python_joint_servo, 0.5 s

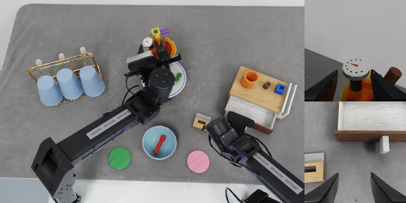R joints 36 67 40 -42 28 54, 246 -231 84, 51 -21 -84, -40 -92 -1, 41. L joints -45 104 81 13 -55 -27, 451 40 294, 98 16 -11, 19 -93 31, 42. Camera -2 2 976, 37 3 -93, 2 -100 -2
right.servo_j([0.626, 1.175, 0.704, -0.728, 0.488, 0.940])
right.gripper.move(0.041)
left.servo_j([-0.794, 1.820, 1.422, 0.224, -0.958, -0.463])
left.gripper.move(0.042)

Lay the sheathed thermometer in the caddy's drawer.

right.servo_j([0.787, 1.378, 0.941, -0.937, 0.384, 1.177])
right.gripper.move(0.042)
left.servo_j([-0.792, 1.816, 1.437, 0.207, -0.949, -0.460])
left.gripper.move(0.000)
